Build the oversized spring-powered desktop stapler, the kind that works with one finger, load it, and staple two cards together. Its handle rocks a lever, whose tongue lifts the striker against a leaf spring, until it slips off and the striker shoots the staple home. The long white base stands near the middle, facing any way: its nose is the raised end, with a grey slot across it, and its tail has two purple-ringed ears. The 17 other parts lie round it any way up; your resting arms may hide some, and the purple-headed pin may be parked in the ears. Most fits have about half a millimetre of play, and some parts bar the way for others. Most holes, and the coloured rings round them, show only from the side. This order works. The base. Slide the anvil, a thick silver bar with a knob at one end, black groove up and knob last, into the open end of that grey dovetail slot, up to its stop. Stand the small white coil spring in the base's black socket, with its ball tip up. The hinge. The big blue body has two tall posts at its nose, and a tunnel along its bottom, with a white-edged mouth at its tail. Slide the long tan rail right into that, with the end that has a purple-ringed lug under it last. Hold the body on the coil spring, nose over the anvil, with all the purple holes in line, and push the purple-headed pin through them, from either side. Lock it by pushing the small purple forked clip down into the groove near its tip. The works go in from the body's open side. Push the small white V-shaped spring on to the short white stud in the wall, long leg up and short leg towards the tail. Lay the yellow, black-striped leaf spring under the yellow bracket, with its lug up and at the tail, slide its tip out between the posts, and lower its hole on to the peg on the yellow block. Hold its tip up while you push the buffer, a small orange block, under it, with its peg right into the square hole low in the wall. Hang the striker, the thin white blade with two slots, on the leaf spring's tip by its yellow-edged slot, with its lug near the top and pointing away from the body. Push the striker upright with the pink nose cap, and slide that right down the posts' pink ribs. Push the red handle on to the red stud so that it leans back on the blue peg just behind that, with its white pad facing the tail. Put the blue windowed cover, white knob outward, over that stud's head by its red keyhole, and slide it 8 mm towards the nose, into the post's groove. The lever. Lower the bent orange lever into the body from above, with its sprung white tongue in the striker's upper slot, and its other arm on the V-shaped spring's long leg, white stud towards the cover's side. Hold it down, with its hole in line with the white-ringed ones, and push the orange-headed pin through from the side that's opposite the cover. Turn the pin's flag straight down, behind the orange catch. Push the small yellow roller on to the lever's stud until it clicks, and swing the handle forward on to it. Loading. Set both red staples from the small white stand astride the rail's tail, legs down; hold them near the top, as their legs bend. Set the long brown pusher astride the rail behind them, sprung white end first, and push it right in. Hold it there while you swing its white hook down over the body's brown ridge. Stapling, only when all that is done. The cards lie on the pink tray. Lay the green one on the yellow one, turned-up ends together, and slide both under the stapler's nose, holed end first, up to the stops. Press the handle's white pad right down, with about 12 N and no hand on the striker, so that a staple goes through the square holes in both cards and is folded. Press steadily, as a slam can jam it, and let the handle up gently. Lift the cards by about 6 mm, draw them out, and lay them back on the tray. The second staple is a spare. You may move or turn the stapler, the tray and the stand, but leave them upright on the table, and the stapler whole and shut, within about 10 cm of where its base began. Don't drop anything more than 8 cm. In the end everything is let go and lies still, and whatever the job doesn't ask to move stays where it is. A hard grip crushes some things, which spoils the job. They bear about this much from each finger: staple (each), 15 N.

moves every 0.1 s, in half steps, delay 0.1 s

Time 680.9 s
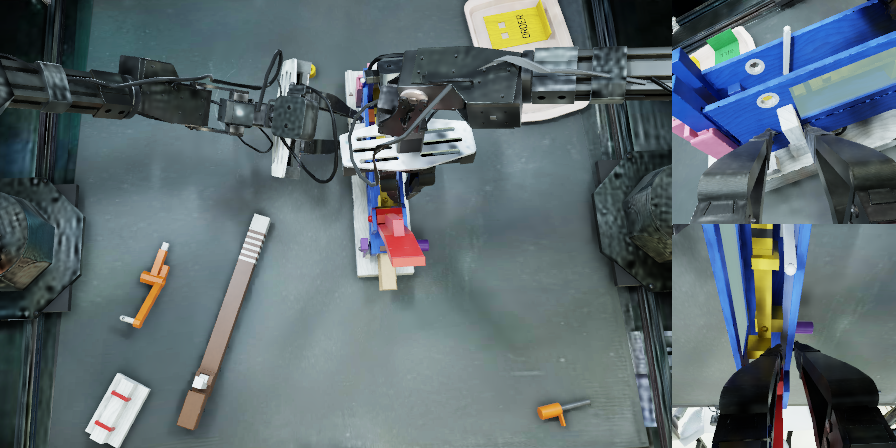C576 R520693300503597478600498507005 L508696336592539501486535407020

L500492497523508498500
L503490497523508498500
L501492499523508498500
L500492497523508498500
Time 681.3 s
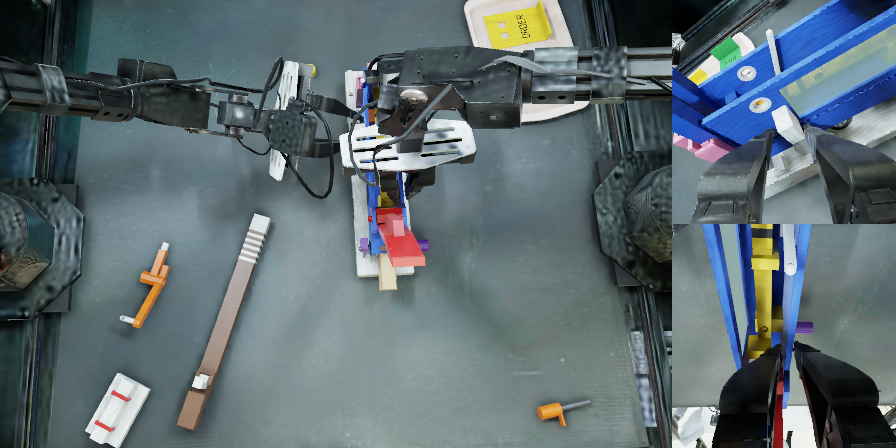C576 R520693300503597478600498507005 L508695335592539502481548415020

L502492496523508498500
L502490496523508498500
L500490497523508498500
L501490499523508498500
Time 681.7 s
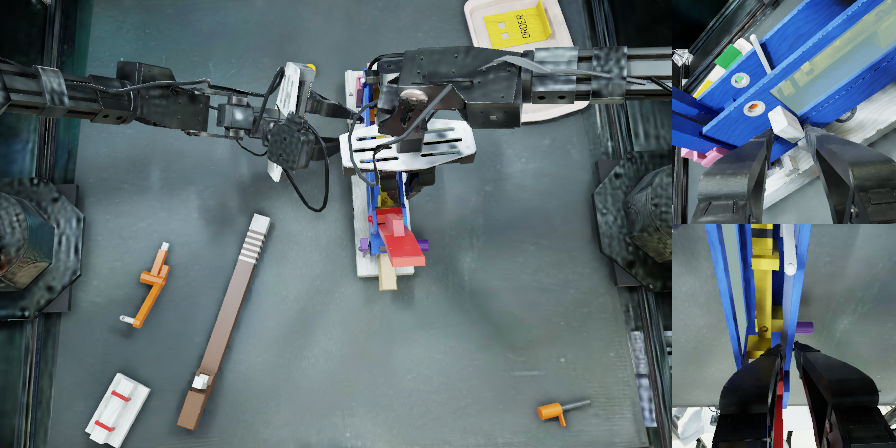C576 R520693300503597478600498507005 L508694335592539503477561424020

L502492496523510498500
L502492496523508498500
L502490496523508498500
L503490495521508497500
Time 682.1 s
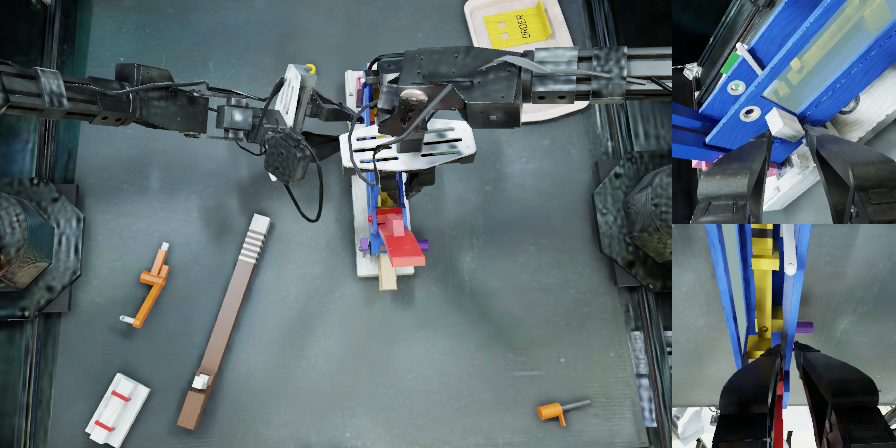C576 R520693300503597478600498507005 L508694334592539504472571435020

L503492495523510498500
L502490496523508498500
L502492496523508498500
L503492495523508498500
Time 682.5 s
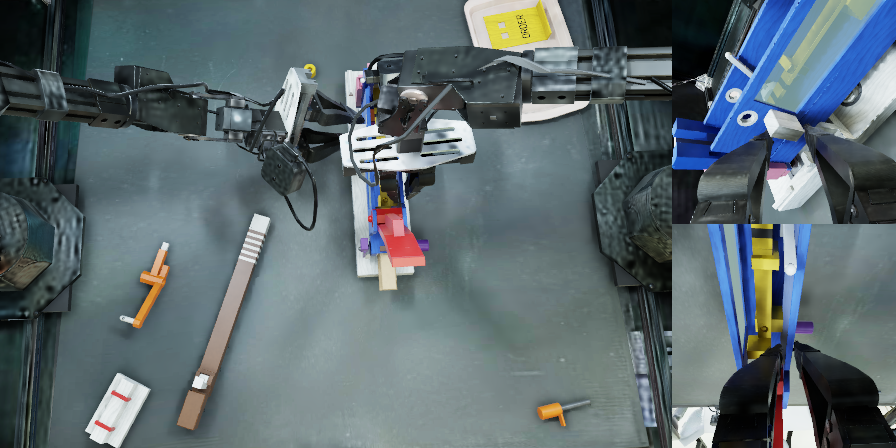C576 R520693300503597478600498507005 L509693334592539504469580449020

L503492495521510497500
L502492493521510497500
L500494494521508497500
L502494496521508500500
